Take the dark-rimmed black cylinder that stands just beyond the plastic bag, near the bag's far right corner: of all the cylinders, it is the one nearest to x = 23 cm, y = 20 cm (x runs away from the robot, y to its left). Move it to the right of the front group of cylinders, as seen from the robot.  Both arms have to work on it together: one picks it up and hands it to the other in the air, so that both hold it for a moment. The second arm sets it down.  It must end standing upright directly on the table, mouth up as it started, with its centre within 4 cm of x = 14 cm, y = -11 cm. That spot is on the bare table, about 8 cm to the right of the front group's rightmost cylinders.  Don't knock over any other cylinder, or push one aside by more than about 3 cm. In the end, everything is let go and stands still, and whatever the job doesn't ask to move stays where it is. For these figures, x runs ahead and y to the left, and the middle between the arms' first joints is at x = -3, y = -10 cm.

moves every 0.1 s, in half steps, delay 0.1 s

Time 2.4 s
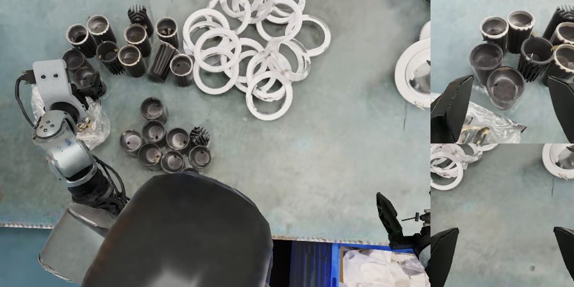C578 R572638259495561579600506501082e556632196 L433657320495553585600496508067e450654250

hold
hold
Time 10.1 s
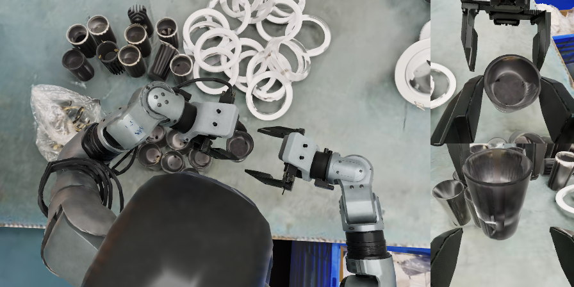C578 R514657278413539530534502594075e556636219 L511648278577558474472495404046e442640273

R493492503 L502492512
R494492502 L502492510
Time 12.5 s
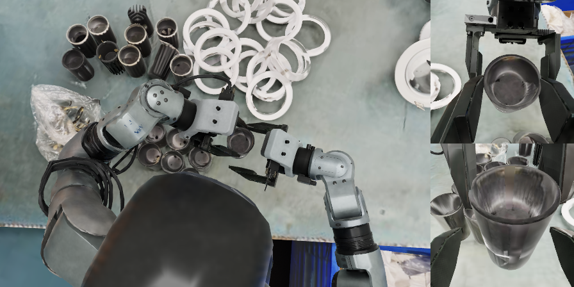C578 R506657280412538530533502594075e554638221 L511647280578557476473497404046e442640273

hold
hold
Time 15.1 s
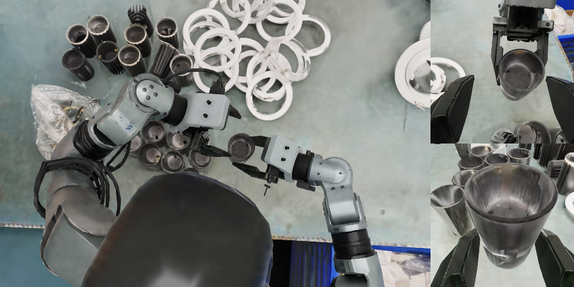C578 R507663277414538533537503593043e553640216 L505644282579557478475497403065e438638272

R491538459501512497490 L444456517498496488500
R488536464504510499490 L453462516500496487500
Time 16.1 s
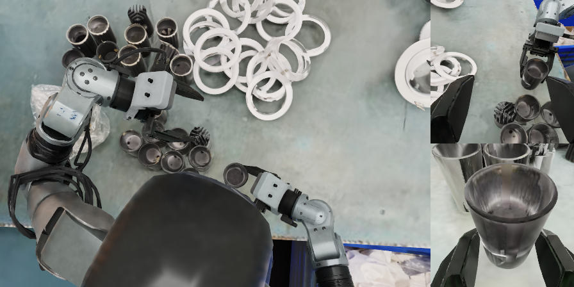C578 R505676268419539545549501587043e548642204 L492635286585549481480497402065e427634267

R491520488
R491520488
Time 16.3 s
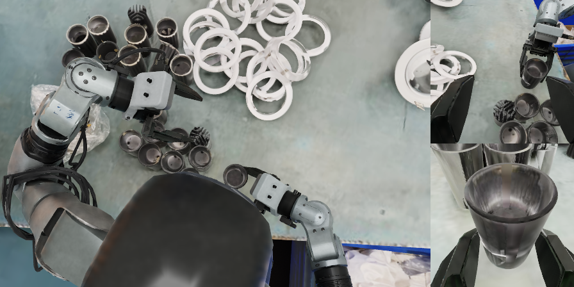C578 R505677268419539545549501587043e547643204 L492635286585548481480497402065e427633267

R492516490498500501490
R492510490
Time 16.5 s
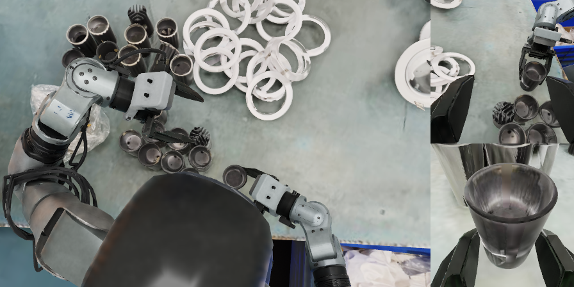C578 R505678267419539545549501587043e547643204 L492635286585548481480497402065e427633267

R492506490
R493506492
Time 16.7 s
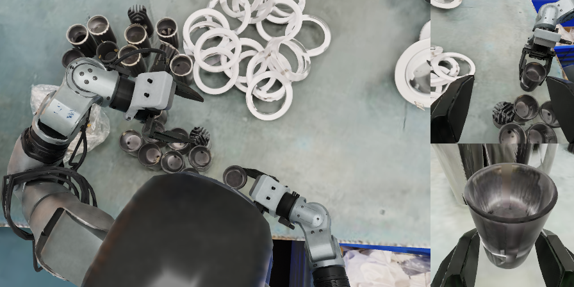C578 R505678267420539545550501587043e547643204 L492635286585548481480497402065e426633267

R493504492
R493504492
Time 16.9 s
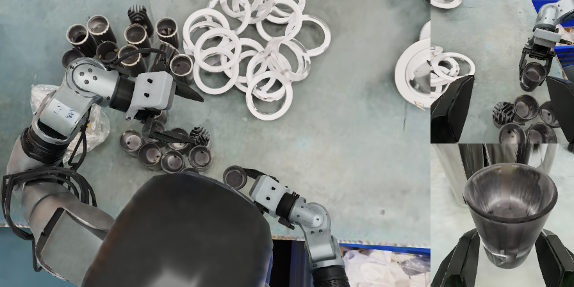C578 R505679267420539545550501587043e547643204 L492635286585548481480497402065e426633267

R495504493
R495504493
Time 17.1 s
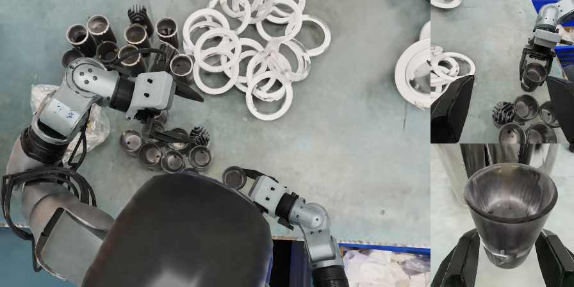C578 R505679267420538545549501587043e547643204 L492635286585548481480497402065e426633267

R496502495
R499502496
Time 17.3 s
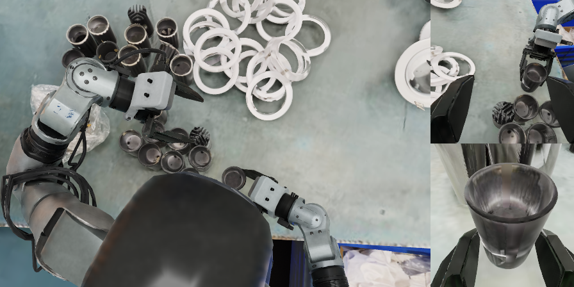C578 R504679267420538545549501587043e547643204 L492635286585548481480497402065e426633267

R499502496
hold
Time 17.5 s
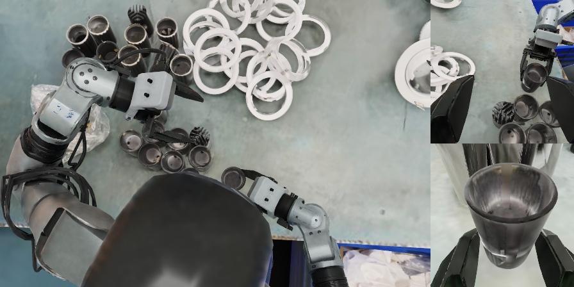C578 R504679267419538545549501587043e546643204 L492635286585548481480497402065e426633267

hold
R499502498500500500526
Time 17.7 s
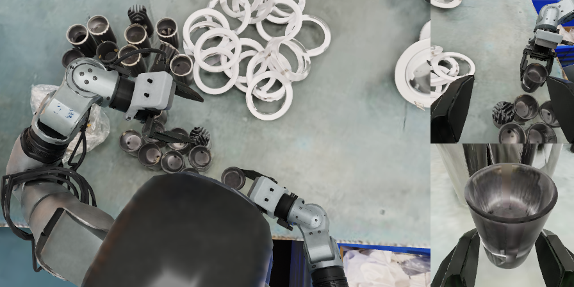C578 R504679267419538545549501587043e546643204 L492635286585548481480497402065e426633267

R499502498500500500526
R501500502500500500518
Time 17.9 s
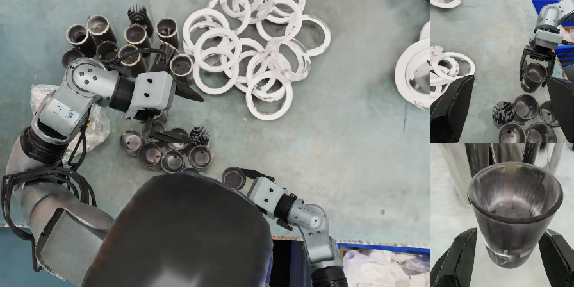C578 R504679266419539544549502587065e546643204 L492635286585548481480497402065e426633267

R504498505
R504498505
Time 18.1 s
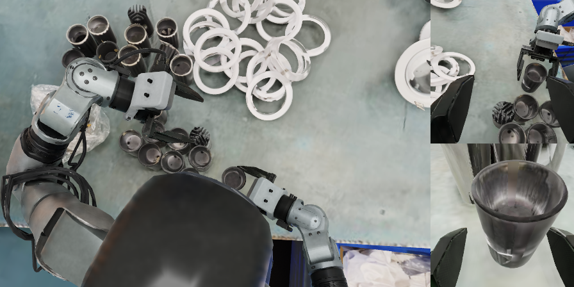C578 R504679266419539544549502587067e546643204 L492635286585548481480497402065e426633267

R502498506
R501498504
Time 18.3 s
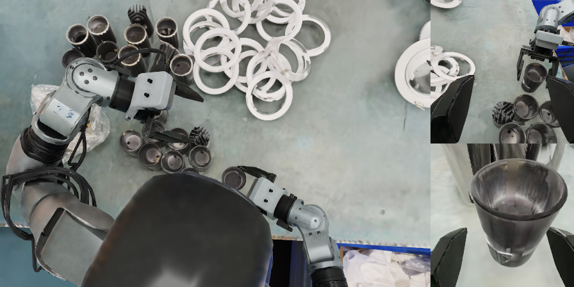C578 R504679266419539544549502587067e546643204 L492635286585548481480497402065e426633267

R524484491
R545474479
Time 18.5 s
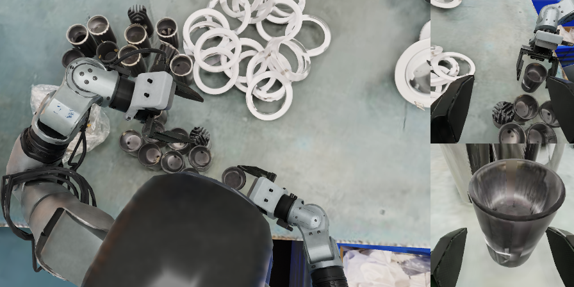C578 R505679266419539544549502587067e547642203 L492635286585548481480497402065e426633267

R547470478
R540434481
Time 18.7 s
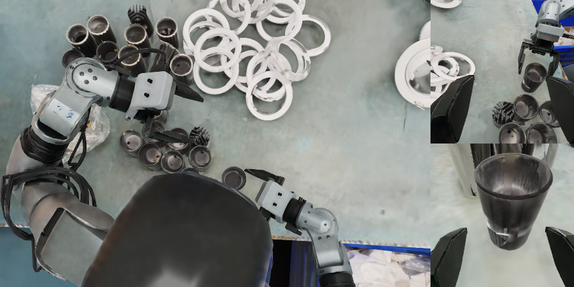C578 R510677263419540544549502587067e549640201 L492635286585548481480497402065e426633267

R540402481
R527420488
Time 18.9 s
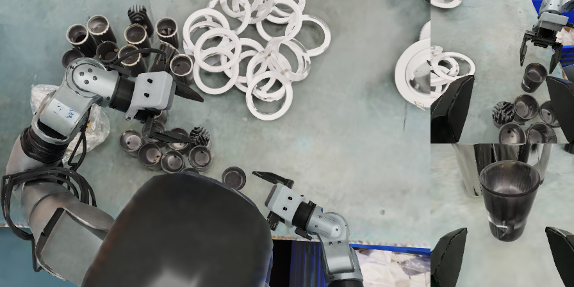C578 R514670261420540544549502587067e552636198 L492635286585548481480497402065e426633267

R508454499
R501486504
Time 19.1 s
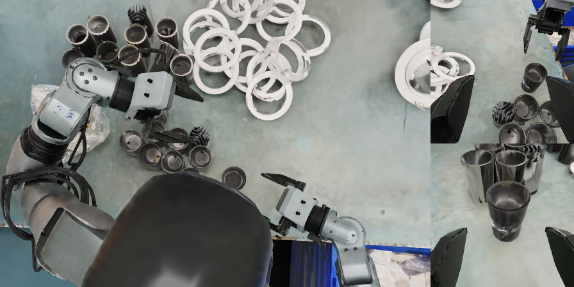C578 R514665261419539544548501588067e554634196 L492635286585548481480497402065e426633267

R503496501
hold
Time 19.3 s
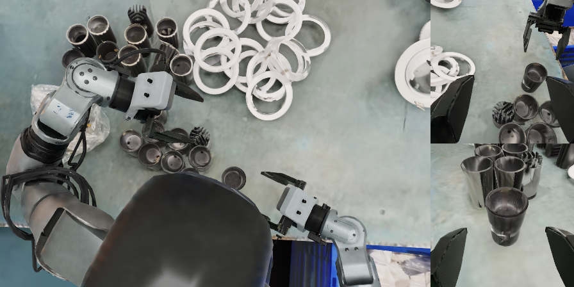C578 R514664261419538544549501587067e554634196 L492635286585548481480497402065e426633267

hold
hold
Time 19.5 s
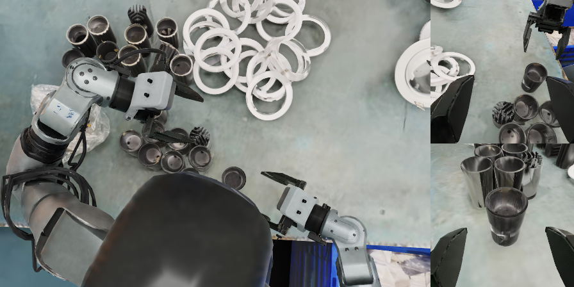C578 R515664261419538545549501587067e554634196 L492635286585548481480497402065e426633267

hold
hold
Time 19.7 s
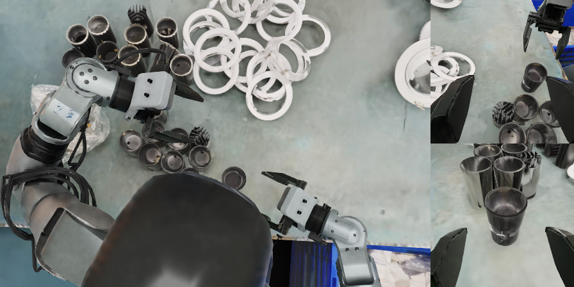C578 R515664261419538545549502587067e554634196 L492635286585548481480497402065e426633267

hold
hold
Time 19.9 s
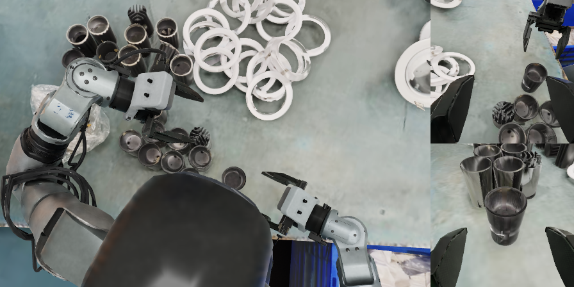C578 R515664261419538545549502587067e554634196 L492635286585548481480497402065e426633267

hold
hold
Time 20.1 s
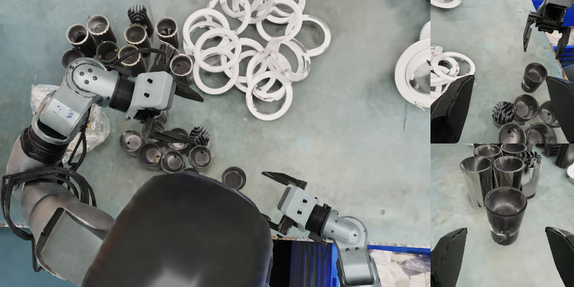C578 R515664261419538545549502587067e554634196 L492635286585548481480497402065e426633267

hold
hold
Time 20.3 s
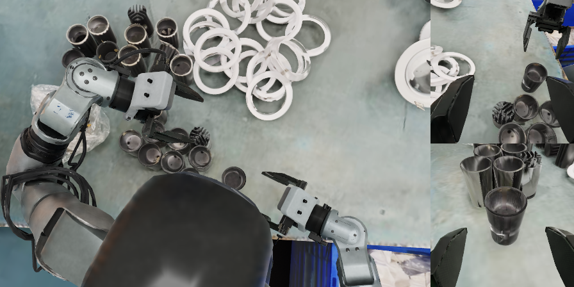C578 R515664261419538545549502587067e554634196 L492635286585548481480497402065e426633267

hold
hold
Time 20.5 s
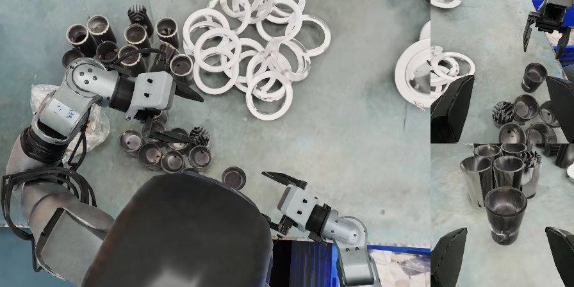C578 R515664261419538545549502587067e554634196 L492635286585548481480497402065e426633267

done
